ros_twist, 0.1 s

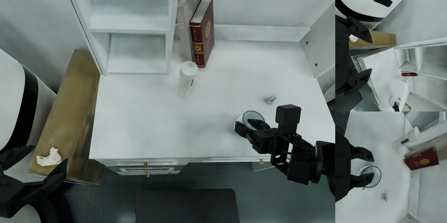R 384 -137 86, 69 10 -72, 14 -99 0, 42. L 264 451 201, 75 -29 -59, -36 -93 1, 92. Camera 151 186 719, 40 -7 -91, -3 -100 6

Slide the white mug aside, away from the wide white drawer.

right_twist: {linear: {x: 0.007, y: 0.000, z: -0.023}, angular: {x: 0.00, y: 0.00, z: 0.00}}
right_gripper: {position: 0.042}
left_twist: {linear: {x: 0.000, y: 0.000, z: 0.000}, angular: {x: 0.00, y: 0.00, z: 0.00}}
left_gripper: {position: 0.092}
